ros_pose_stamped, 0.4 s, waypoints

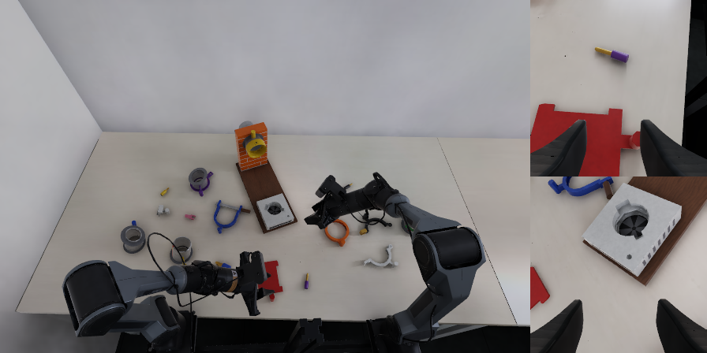R 312 -92 108, 11 67 -74, 83 -47 -31, 55. L 108 42 75, 14 -68 -72, -97 -23 3, 38. Camera -117 41 929, 57 2 -82, 3 -100 0
right_pose: {position: {x: 0.3120, y: -0.0923, z: 0.1083}, orientation: {x: -0.831, y: -0.423, z: -0.213, w: 0.292}}
right_gripper: {position: 0.0547}
left_pose: {position: {x: 0.1077, y: 0.0420, z: 0.0752}, orientation: {x: 0.730, y: -0.572, z: 0.287, w: 0.242}}
left_gripper: {position: 0.0383}

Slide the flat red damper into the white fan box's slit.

right_pose: {position: {x: 0.3030, y: -0.1008, z: 0.1135}, orientation: {x: -0.802, y: -0.414, z: -0.277, w: 0.330}}
right_gripper: {position: 0.0605}
left_pose: {position: {x: 0.0772, y: 0.0639, z: 0.0591}, orientation: {x: 0.721, y: -0.602, z: 0.262, w: 0.220}}
left_gripper: {position: 0.0380}
